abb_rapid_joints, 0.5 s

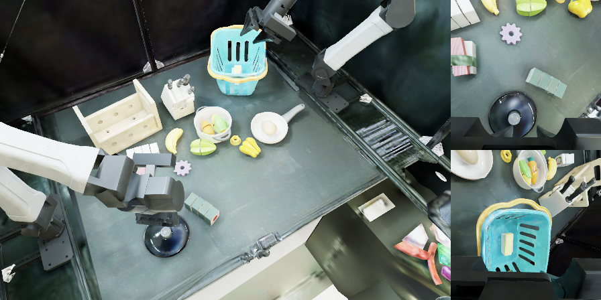R joints -56 59 56 -56 -20 -108, 200 -284 187, 17 56 -81, 44 70 57, 48. L joints -34 89 61 -50 -20 -85, -174 204 83, 15 -37 -92, -65 -74 19, 40. Camera -477 229 781, 48 -30 -82, -53 -85 0
T_ROB_R: MoveAbsJ [-55.9,58.9,55.6,-56.5,-19.5,-107.5], vmax, fine, tool0;
T_ROB_R: g_MoveTo 48.1;
T_ROB_L: MoveAbsJ [-33.6,88.9,61.1,-49.6,-20.1,-85.5], vmax, fine, tool0;
T_ROB_L: g_MoveTo 40.1;

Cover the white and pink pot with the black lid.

T_ROB_R: MoveAbsJ [-55.9,58.9,55.6,-56.3,-19.5,-107.5], vmax, fine, tool0;
T_ROB_L: MoveAbsJ [-33.9,97.3,60.8,-49.3,-19.9,-85.1], vmax, fine, tool0;
T_ROB_L: g_MoveTo 50.3;
